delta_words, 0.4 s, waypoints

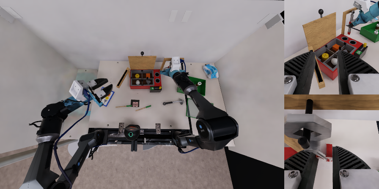R 214 576 376, 1 69 72, 100 -3 2, 19. L -177 424 183, 70 28 66, 69 1 -73, 32. Camera 691, 1 96 28, 100 -1 0

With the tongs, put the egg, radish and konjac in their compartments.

R left 1 down 2 away 6 tipaway 1 close 13 L tipaway 0 open 1
